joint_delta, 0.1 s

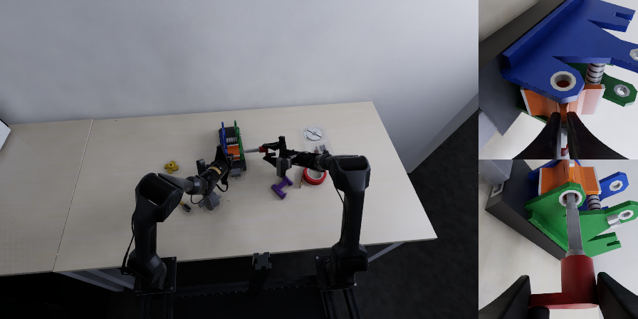R joints 3 132 -66 -71 -59 -36, 458 -97 71, 45 83 -31, 49 6 87, 51. L joints -33 115 -48 -9 -35 -103, 422 53 96, 81 -40 -43, 50 7 86, 5. Camera -173 20 1005, 54 0 -84, -2 -100 -1

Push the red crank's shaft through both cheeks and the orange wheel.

R519496504522515490459 L500500500500500500495
